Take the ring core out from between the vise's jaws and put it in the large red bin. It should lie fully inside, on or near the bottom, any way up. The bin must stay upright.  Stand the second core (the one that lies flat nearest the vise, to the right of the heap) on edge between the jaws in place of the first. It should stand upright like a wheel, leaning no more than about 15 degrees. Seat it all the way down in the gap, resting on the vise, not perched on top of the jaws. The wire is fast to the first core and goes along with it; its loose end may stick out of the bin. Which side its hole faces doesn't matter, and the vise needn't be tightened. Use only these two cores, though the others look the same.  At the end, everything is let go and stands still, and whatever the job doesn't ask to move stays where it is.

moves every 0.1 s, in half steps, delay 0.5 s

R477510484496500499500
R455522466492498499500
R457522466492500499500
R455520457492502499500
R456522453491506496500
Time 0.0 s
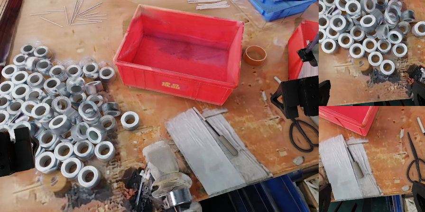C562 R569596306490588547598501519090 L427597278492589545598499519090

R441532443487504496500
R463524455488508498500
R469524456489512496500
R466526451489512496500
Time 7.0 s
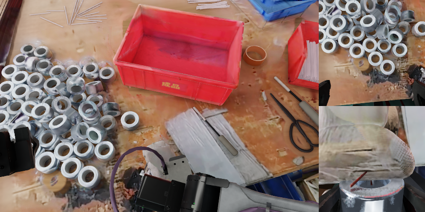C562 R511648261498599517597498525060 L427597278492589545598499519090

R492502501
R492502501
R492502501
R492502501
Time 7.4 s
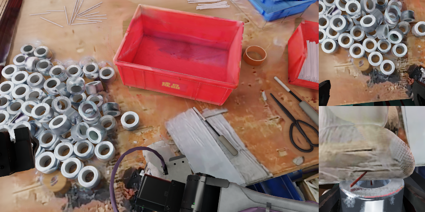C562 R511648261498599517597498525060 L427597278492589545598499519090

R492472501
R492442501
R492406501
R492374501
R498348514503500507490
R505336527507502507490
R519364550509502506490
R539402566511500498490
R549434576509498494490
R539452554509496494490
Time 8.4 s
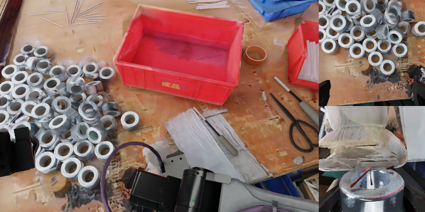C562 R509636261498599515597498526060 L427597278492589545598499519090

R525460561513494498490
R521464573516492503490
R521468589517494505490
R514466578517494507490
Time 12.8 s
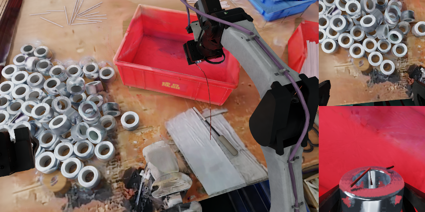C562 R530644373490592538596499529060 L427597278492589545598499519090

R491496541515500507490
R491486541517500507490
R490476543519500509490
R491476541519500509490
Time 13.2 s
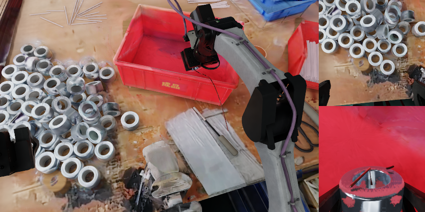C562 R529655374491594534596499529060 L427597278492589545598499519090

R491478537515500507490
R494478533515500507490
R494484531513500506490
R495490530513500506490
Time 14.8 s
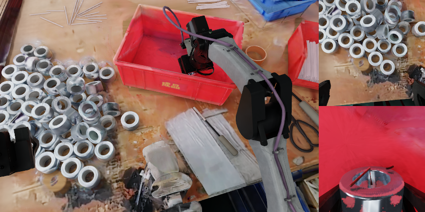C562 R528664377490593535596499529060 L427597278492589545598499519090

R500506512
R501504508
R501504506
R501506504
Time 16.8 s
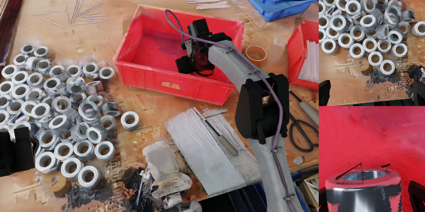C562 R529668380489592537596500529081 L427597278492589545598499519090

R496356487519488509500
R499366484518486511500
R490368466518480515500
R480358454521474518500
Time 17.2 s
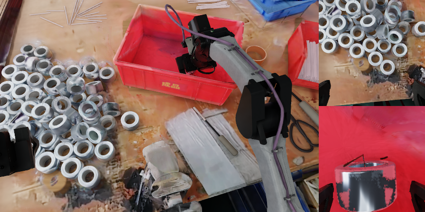C562 R528659378488592536595500531089 L427597278492589545598499519090

R459376444523470520500
R443398443525466521500
R437426444521468518500
R425452442517466517500
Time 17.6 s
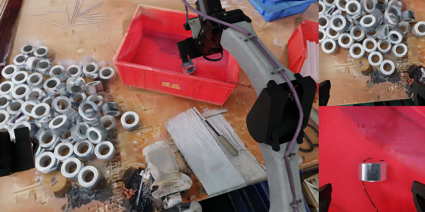C562 R527639377480588544593503537089 L427597278492589545598499519090

R417464440517464517500
R418466436517464517500
R440460459518474515500
R440454461518476515500
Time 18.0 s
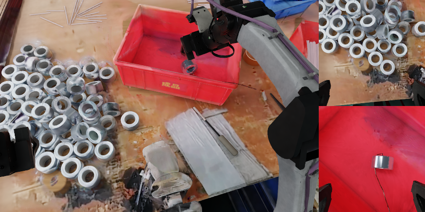C562 R524625367468583546587507549089 L427597278492589545598499519090

R437454454519474518500
R430462437517470517500
R442464451516476515500
R439464454515474517500
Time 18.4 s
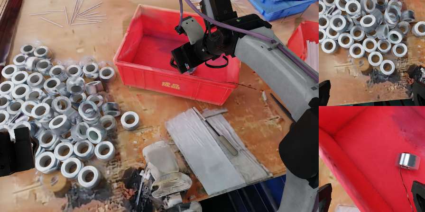C562 R514626357456580541578511562089 L427597278492589545598499519090

R437468452517472517500
R435474442515470519500
R429486434518464522500
R428492436520460524500
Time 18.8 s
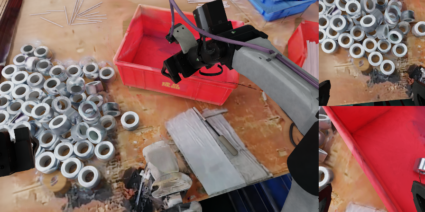C562 R506625348448577537569512571089 L427597278492589545598499519090

R445490454520468522500
R450502463522466524500
R451512467525462529500
R458502472522468526500
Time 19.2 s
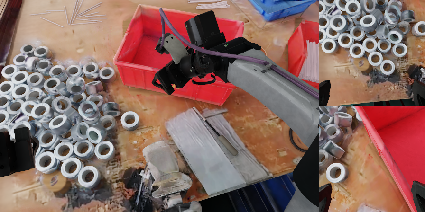C562 R498626340439573532559514580089 L427597278492589545598499519090

R460512474524466527500
R459524480525462529500
R465532479520466524500
R469552480516466521500
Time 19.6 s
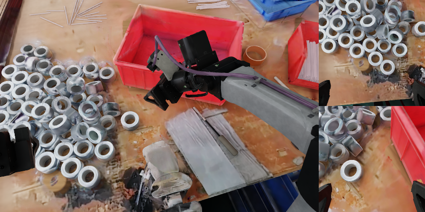C562 R493633333430567525545515588089 L427597278492589545598499519090

R475550483516468521500
R477548484516468521500
R480534484515474519500
R484526487513478517500
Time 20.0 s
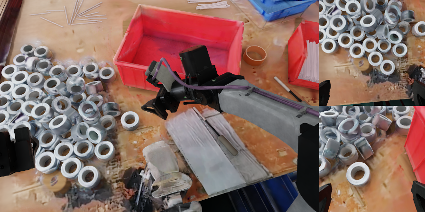C562 R489639329420557518529511595089 L427597278492589545598499519090

R488518490511482516500
R490520490510484514500
R494524489506486511500
R496524489504486509500
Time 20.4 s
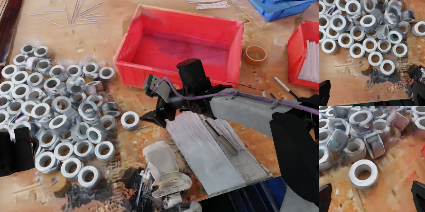C562 R485648327415551509515508598089 L427597278492589545598499519090

R496522489504488509500
R496522489503488509500
R496522489503488507500
R498518489501490506500
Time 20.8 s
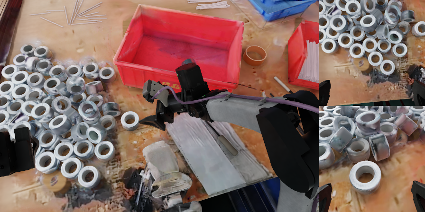C562 R484651326411546506508504600089 L427597278492589545598499519090

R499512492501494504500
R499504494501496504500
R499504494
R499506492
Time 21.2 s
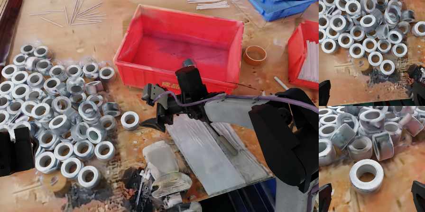C562 R483653325410544502504502600089 L427597278492589545598499519090

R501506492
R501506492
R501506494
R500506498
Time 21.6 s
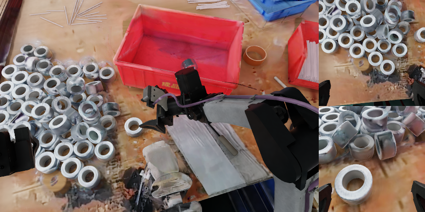C562 R483654325410543502502501600089 L427597278492589545598499519090

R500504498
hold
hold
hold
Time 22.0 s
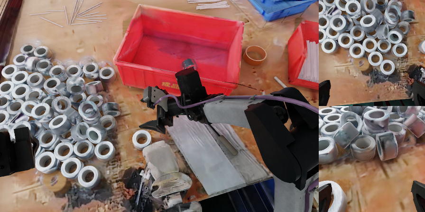C562 R483654324409542501501501600089 L427597278492589545598499519090

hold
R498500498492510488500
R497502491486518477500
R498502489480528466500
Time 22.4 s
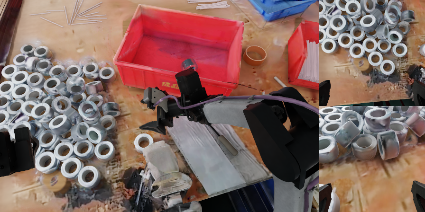C562 R483655324409542500501502600089 L427597278492589545598499519090

R496492487478532462500
R494480489481536460500
R497476495481538458500
R500476502482540456500
R502476502482542456500
R506478499482542456500
R509478494480542456500
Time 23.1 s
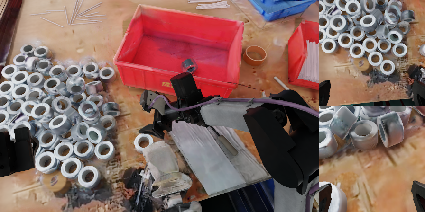C562 R483659321418557503513512598089 L427597278492589545598499519090

R509476494480542456500
R510478492480542456500
R512486488480540454500
R517502483476540451500
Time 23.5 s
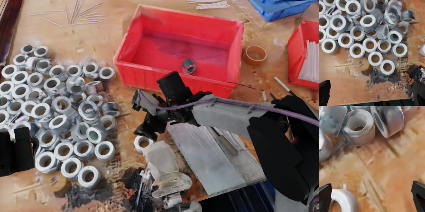C562 R481659319432573508530518594089 L427597278492589545598499519090

R522516480473540448500
R527518476473542446500
R527512474473540446500
R527504472475540447500
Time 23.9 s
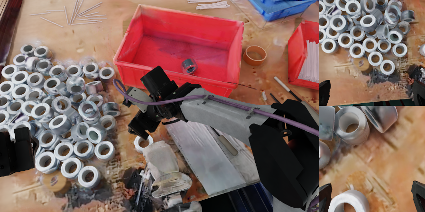C562 R479654319447584511548519586089 L427597278492589545598499519090

R528502470475540447500
R533502465475540445500
R538508460473538444500
R541512455473536444500
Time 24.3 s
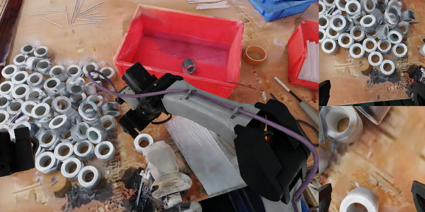C562 R478656318467594507565517574089 L427597278492589545598499519090

R552526446480528454500
R557534445486518463500
R556532447491512470500
R536508468501508484500
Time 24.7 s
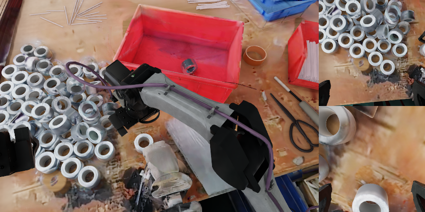C562 R476657317484599500579512560089 L427597278492589545598499519090

R514484488509504496500
R505472497514502501500
R500468502514500501500
R502472498512500500500
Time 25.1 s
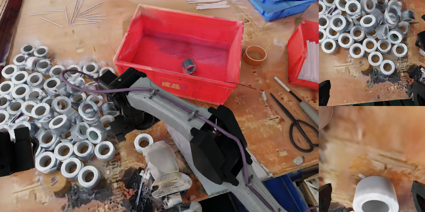C562 R482667308503599487586504551089 L427597278492589545598499519090

R503478496513500498500
R505482495511500498500
R505486493509500496500
R507486493507500495500
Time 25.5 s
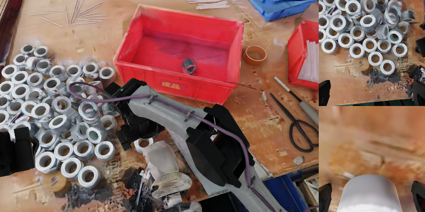C562 R484671306504599487587503549089 L427597278492589545598499519090

R507484495505500495500
R507484495505500495500
R507484495505500495500
R507484495505500495500
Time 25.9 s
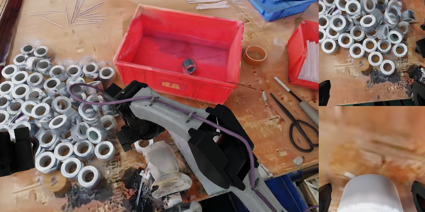C562 R484671306503599490587502550089 L427597278492589545598499519090

R507484495505500495500
R507484495
R505484495
R505484497
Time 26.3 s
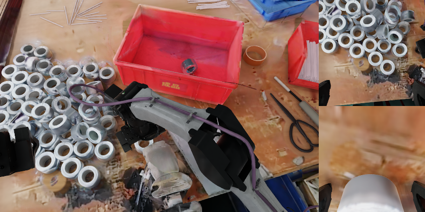C562 R484671306503599490587502550089 L427597278492589545598499519090

R504484501
R504486501
R504490503
R502496502
hold
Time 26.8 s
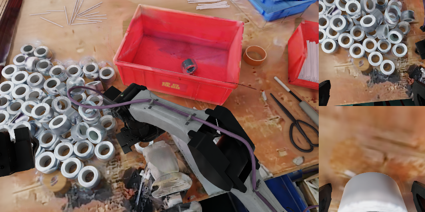C562 R484671305505599491587500550089 L427597278492589545598499519090

hold
hold
hold
R500500500
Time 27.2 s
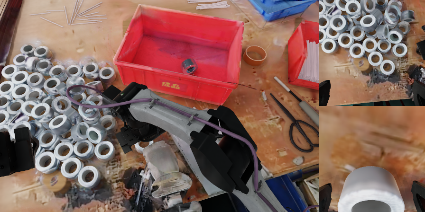C562 R485669305505600492587499550089 L427597278492589545598499519090

R503500496
R503500496500500502460
R503500496500500502460
R498500500500500502460
R498502500500500502460
R498502500500500502460
R498502500500500502460
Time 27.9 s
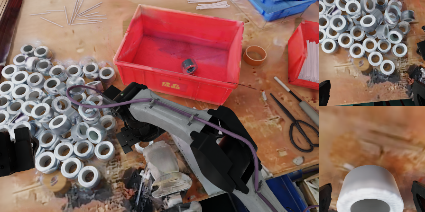C562 R485669305506599491587499550070 L427597278492589545598499519090

R499484514500494502490
R499468526500488502490
R500466536500472502490
R501476541500458500490
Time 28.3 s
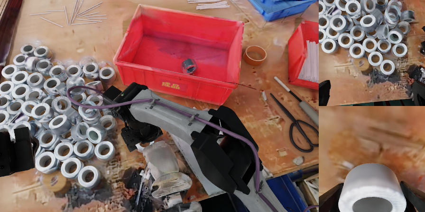C562 R485669304506599492587499550061 L427597278492589545598499519090

R510500536499448496490
R519520530496442491490
R520522526494438489490
R515516529495436493490
R510508534497436495490
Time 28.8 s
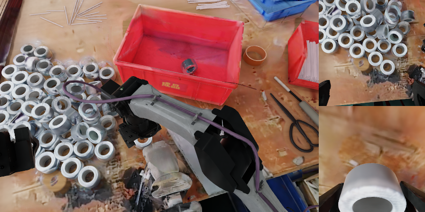C562 R483662309502600495582501557061 L427597278492589545598499519090

R510506532497436495490
R512508535497436495490
R515512531497436493490
R517512529495436493490
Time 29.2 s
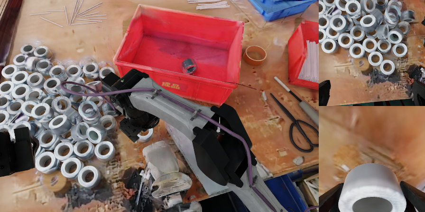C562 R484664313506600495564500577061 L427597278492589545598499519090

R515512529495438493490
R513512521495454493490
R514518515495462493490
R515522507495470493490
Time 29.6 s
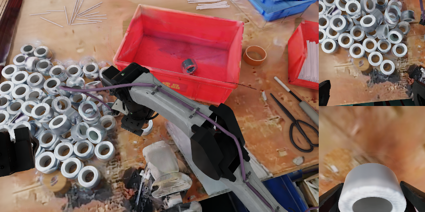C562 R484663319506600498539500592061 L427597278492589545598499519090

R513524506495474493490
R511528506497482495490
R511534506497488495490
R509536506497492495490
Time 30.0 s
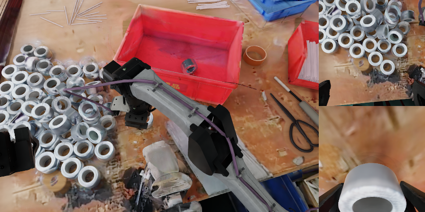C562 R484664323506600500517499599061 L427597278492589545598499519090

R507526507498494498490
R504520509
R505520507
R505516505
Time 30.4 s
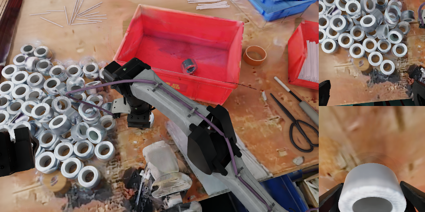C562 R485666323508600499508500600061 L427597278492589545598499519090

R505512505
R505512505
R505512505
R506512503
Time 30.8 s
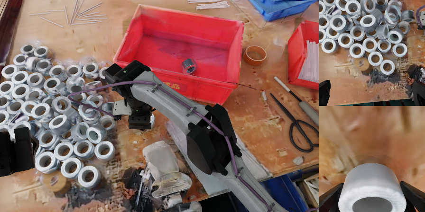C562 R485667323508600499506501600061 L427597278492589545598499519090

R502510502
hold
hold
hold
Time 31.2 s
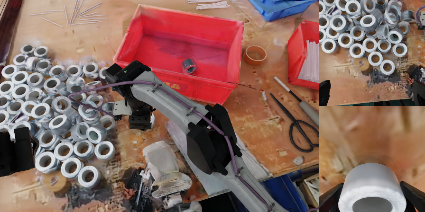C562 R486668324508600499506501600061 L427597278492589545598499519090

hold
hold
R500502498500500500530
R500502498500500500530
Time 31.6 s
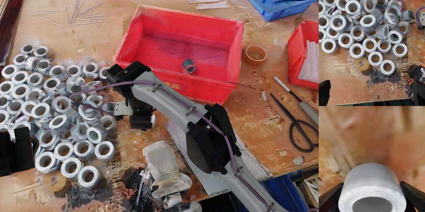C562 R486669324509600499505501600061 L427597278492589545598499519090

R500502498500500500525
hold
hold
hold
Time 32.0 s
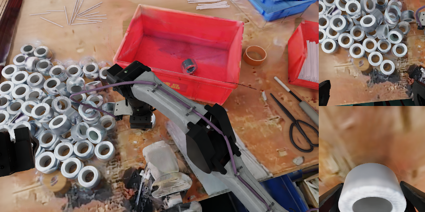C562 R486669324509600499505501600064 L427597278492589545598499519090

R500498498499500514500
R498494500503500531500
R493482505506502548500
R481482515505502560500
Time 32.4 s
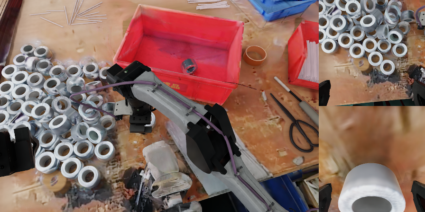C562 R486669324509600499505501600089 L427597278492589545598499519090

R465480524508500567500
R457478525510498569500
R456478520510498569500
R456476518510496569500
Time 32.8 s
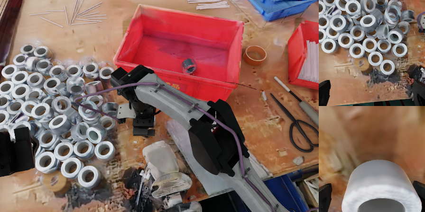C562 R490671321504600497505503600089 L427597278492589545598499519090

R456476518510496569500
R456474517510496569500
R459476515510496569500
R461478511510496569500
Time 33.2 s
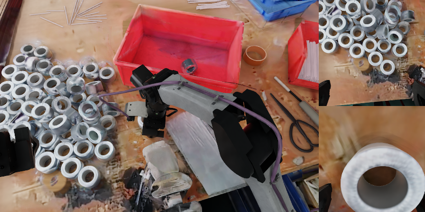C562 R491670322479598498508503600089 L427597278492589545598499519090

R466480510508494569500
R468482506506494566500
R471484505504496566500
R475486502502496565500
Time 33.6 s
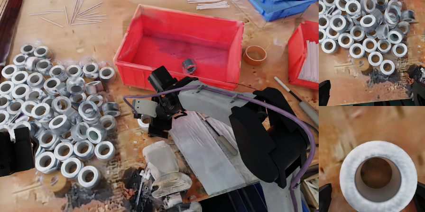C562 R490670323453588501508503600089 L427597278492589545598499519090

R478488500500496565500
R477490502502496565500
R480490500501496549500
R482490499501496531500
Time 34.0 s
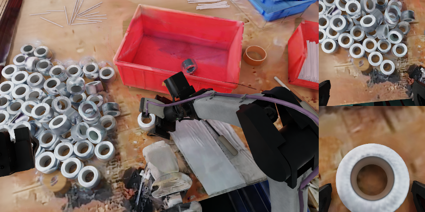C562 R489670324429570505507500600089 L427597278492589545598499519090

R488492500499498516500
R490494498498498512500
R493496495496496509500
R493498493497496508500
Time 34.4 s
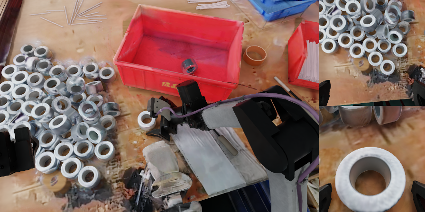C562 R488670325412548506507500600089 L427597278492589545598499519090

R495500493497496506500
R497500495
hold
hold
